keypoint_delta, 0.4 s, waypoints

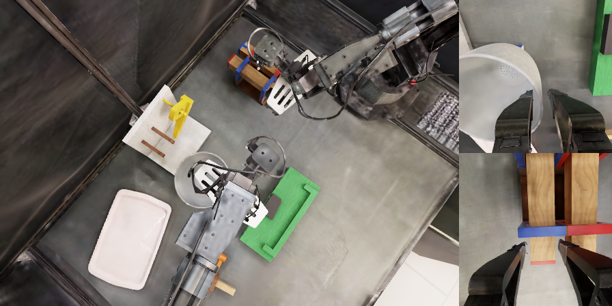R 114 686 282, -27 94 22, 62 -1 79, 35. L -12 654 26, -7 100 6, 76 9 -64, 17. Camera 766, 0 98 18, 100 0 0

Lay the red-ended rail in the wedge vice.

R500500500503500503497500496 L500500499487499511513502490
